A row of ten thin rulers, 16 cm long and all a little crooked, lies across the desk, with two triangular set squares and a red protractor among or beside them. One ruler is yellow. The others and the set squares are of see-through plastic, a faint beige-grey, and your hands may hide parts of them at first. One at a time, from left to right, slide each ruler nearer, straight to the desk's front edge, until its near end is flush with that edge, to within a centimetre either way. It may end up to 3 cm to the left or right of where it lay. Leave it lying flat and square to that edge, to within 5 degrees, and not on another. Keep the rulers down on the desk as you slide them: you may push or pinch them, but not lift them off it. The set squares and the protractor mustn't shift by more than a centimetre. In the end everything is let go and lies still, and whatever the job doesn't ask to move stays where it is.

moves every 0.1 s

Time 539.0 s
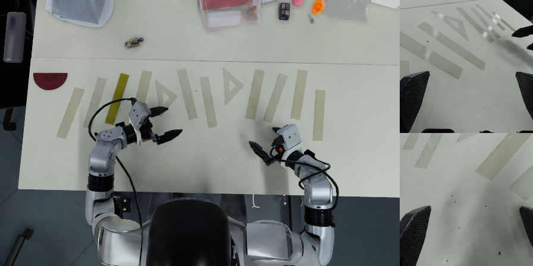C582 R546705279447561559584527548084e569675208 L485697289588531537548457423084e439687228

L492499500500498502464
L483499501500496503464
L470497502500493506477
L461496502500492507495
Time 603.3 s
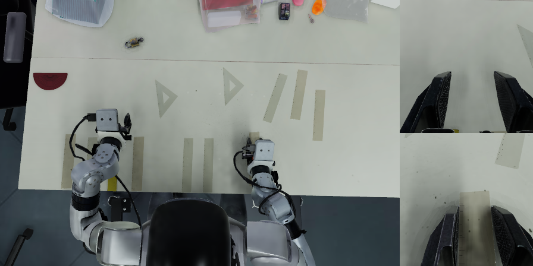C582 R544714277502559581600501497030e561679198 L447699293500563578600499500041e432683221

R503505484497499499500
R503505485497500499500
R503505485
R503505485
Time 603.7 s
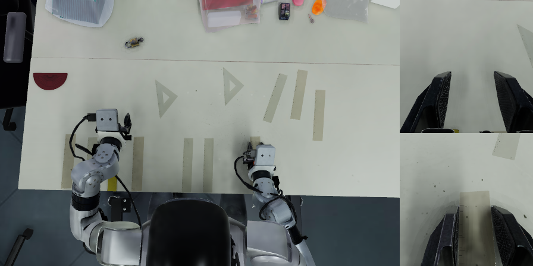C582 R544714274502559581600501497030e561676195 L447699293500563578600499500041e432683221

R503505485
R502505488
R502505491
R502505493497499499500
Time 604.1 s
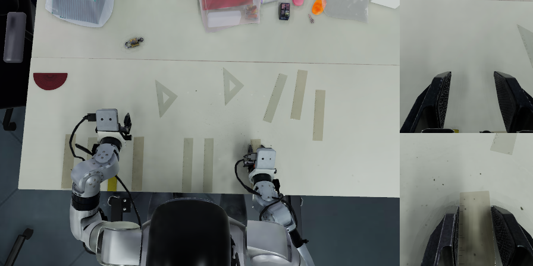C582 R544714272502559581600501497030e561675193 L447699293500563578600499500041e432683221

R502505493497500499500
R502505493497500499500
R502505493
R502505494
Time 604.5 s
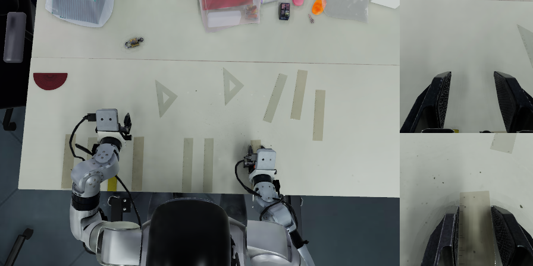C582 R544714272502559581600501497030e561675193 L447699293500563578600499500041e432683221

R501504496
R501504497
R501504497
R501503497498500500516
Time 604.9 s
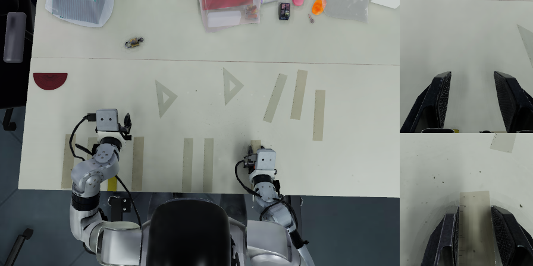C582 R544714272501559581600501498032e561675193 L447699293500563578600499500041e432683221

R501503497498500500516
R502496500498500499510
R503490503
R505487510499502499500
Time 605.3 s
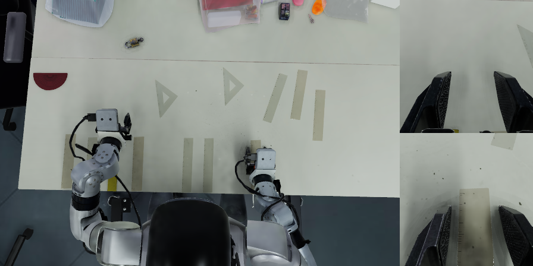C582 R545714271502563578600499498045e562675195 L447699293500563578600499500041e432683221

R507484518501504501500
R511482530502507501500
R514482535501508501500
R512487528501507501500e507508531
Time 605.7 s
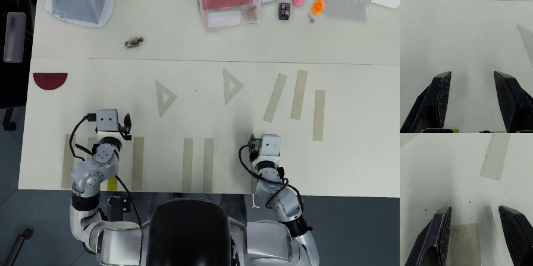C582 R548709280506562578600499493045e564679204 L447699293500563578600499500041e432683221

R514492527500508501500e505505530
R516492532500509501500
R514490534501509502500
R516494534501510501500
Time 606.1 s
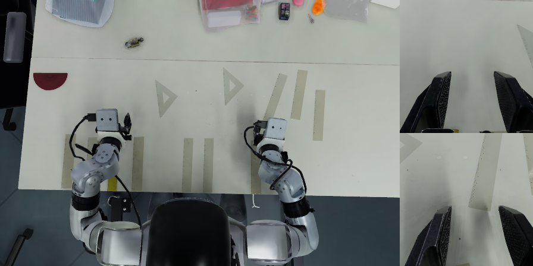C582 R551708289512564576599499486045e565681214 L447699293500563578600499500041e432683221

R517496536501510501500
R516495535501509501500
R515498532500509501500
R514498531501509502500
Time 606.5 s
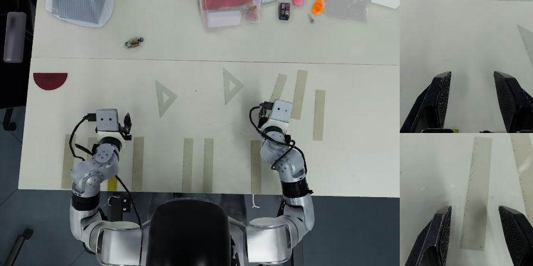C582 R556708300519565574597498477045e563682225 L447699293500563578600499500041e432683221

R513498530502508501500
R512497526502507500500
R509494523503506501500
R508493520503505501500
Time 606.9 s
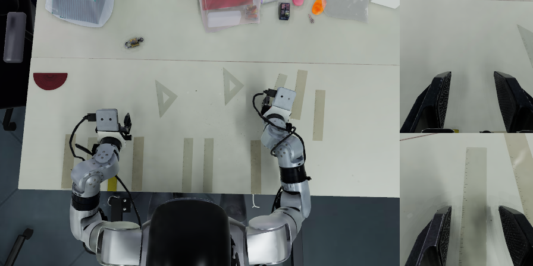C582 R560710308524567570595498469045e561681233 L447699293500563578600499500041e432683221

R507492518504504501500
R505491517505503501500
R504491516505503501500
R503490516505503501500
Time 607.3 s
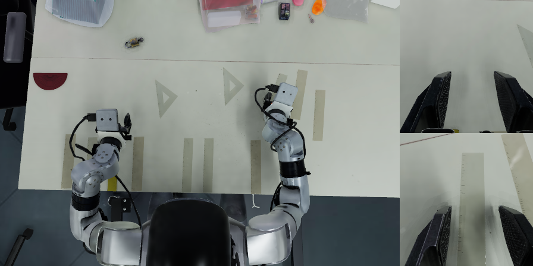C582 R561711310526567569594498467045e560681236 L447699293500563578600499500041e432683221

R503489517505503501500
R503489515505503500500
R502488512505502500500
R501488510505501501500
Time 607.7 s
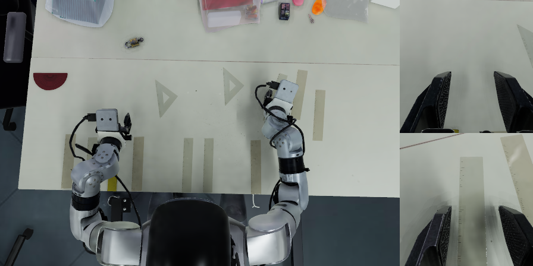C582 R562712312527567569594498465045e560681237 L447699293500563578600499500041e432683221

R501487510505501501500
R501486510505501501500
R501486510505501500500
R502489507504501500500
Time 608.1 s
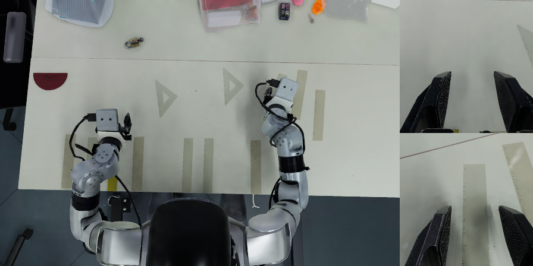C582 R562710314527566570594499465045e560680238 L447699293500563578600499500041e432683221

R502493504503501500500
R501495503
R501497502
hold
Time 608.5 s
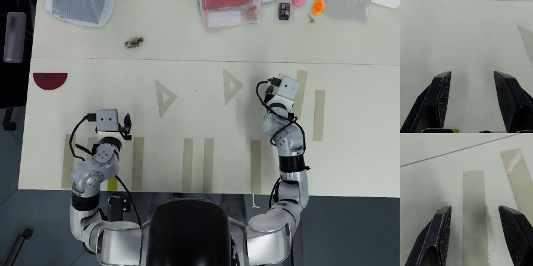C582 R562709315527565571593500464045e560680238 L447699293500563578600499500041e432683221

hold
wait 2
R501506503
R502513506
R502519505
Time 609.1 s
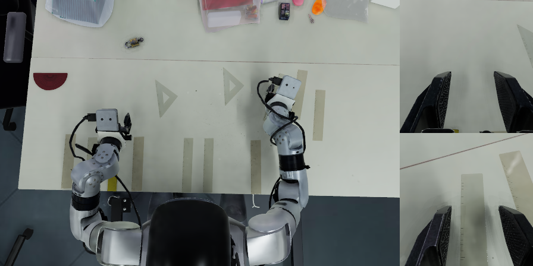C582 R563710316528564572593500464045e560680239 L447699293500563578600499500041e432683221

R499520502
R498515500
R498511499
R498508498499500500478
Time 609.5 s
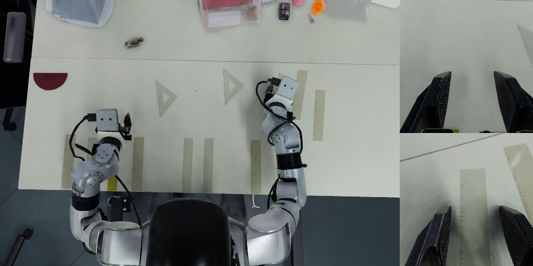C582 R564714317528563572593500464040e559681239 L447699293500563578600499500041e432683221

R497507498498500501478
R497506497498500501487
R497506497
R497506497
R497506497
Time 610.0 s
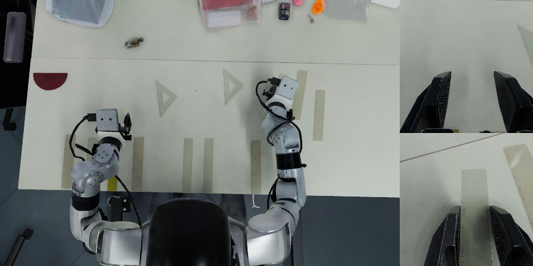C582 R564714317528563572593500463027e559681239 L447699293500563578600499500041e432683221

R496506492498498501507
R496506486498496500500
R496505473498494500500
R496506463498492500500
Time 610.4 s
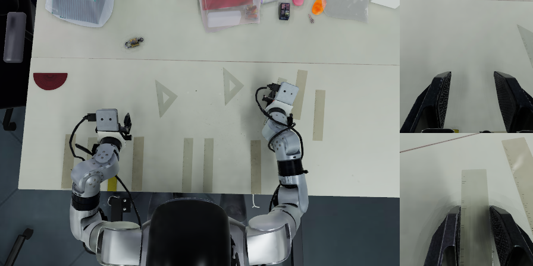C582 R563714312526562574594500467027e561681233 L447699293500563578600499500041e432683221

R495505458498490501500
R494505456497489501500
R494505462497491501500
R495505462497491501500
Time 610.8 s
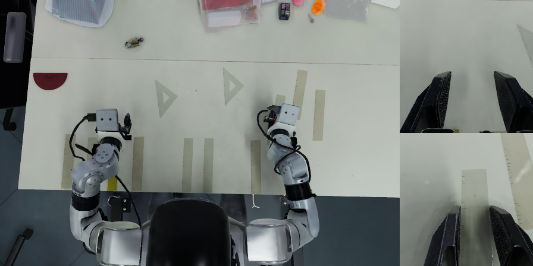C582 R562714299518562576597500477027e566680220 L447699293500563578600499500041e432683221

R495505460498490501500
R496505462498491500500
R496504462498491500500
R497506459497491499500
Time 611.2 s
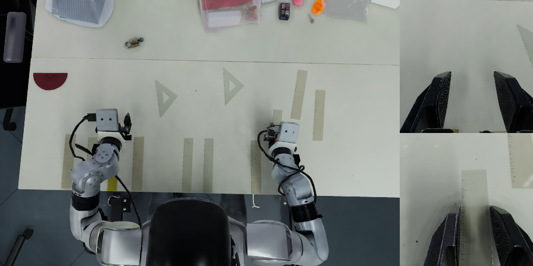C582 R560714287508562578599502488027e568676207 L447699293500563578600499500041e432683221

R499504463498492499500
R499505464497494499500
R500505466497496499500
R501505468497497499500
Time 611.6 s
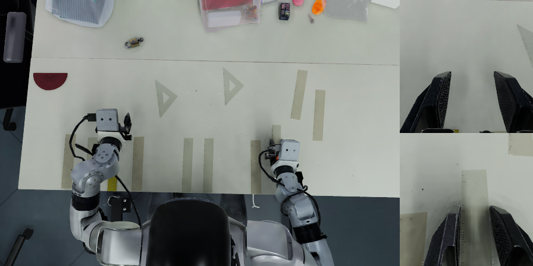C582 R560714275503562579600501495027e568670197 L447699293500563578600499500041e432683221

R501505473497497499500
R501505480498498499500
R501506482497499499500
R502506483
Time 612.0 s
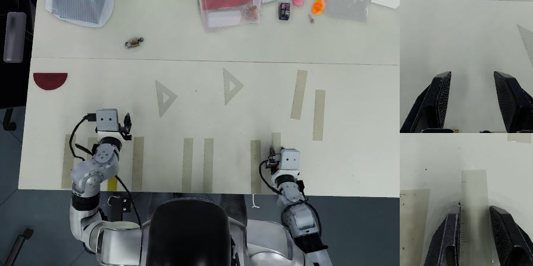C582 R560714270501561579600501497027e567666192 L447699293500563578600499500041e432683221

R502506482497500500500
R502506483497500500500
R502506484497501499500
R502506484496501499500
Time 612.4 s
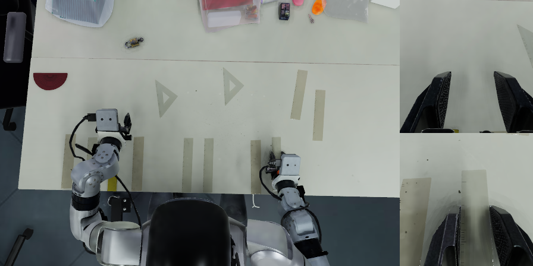C582 R560714267501561579600501498027e566664189 L447699293500563578600499500041e432683221

R502506484496501499500
R501506487496500500500
R502506490497500500500
R502506492497500500500
